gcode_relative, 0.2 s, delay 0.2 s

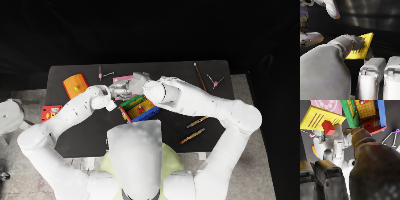R 425 8 344, 39 -4 -92, -51 -84 -18, 35, tips -43 -71 201, -40 -114 200, -20 -74 103, 1 -77 96, 20 -84 87. L 447 6 286, -29 -94 19, 65 -34 -68, 2, tips -38 87 192, -38 97 192, -20 74 102, 0 76 96, 18 82 86. Camera 58 -20 1217, 33 -2 -94, -3 -100 1

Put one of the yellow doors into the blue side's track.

T1 G91 G1 X2.8 Y-0.1 Z1.8 A-3.7 B-1.0 C0.0 S28.8
T2 G91 G1 X0.0 Y0.0 Z0.0 A0.0 B0.0 C0.0 S0.0
